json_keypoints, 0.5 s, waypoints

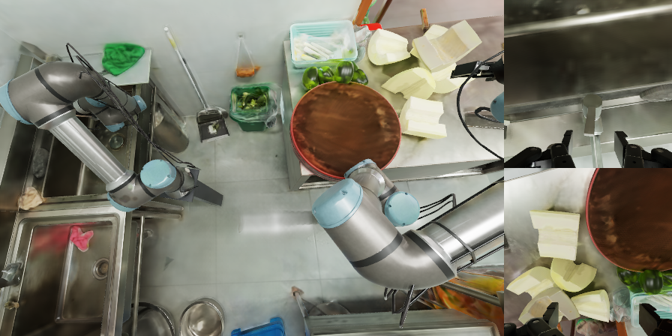R 374 -511 430, 50 -1 -87, 0 100 -1, 87. L 247 1117 76, -20 91 -37, -98 -15 15, 50. Camera -118 3 980, 24 11 -96, 16 -99 -7
{"right": {"points": [314.5, -510.2, 533.9, 374.7, -564.8, 430.6, 374.3, -457.6, 429.3]}, "left": {"points": [270.1, 1008.0, 120.5, 212.5, 1111.5, 80.7, 280.7, 1122.0, 70.4]}}

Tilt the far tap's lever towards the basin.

{"done": true}
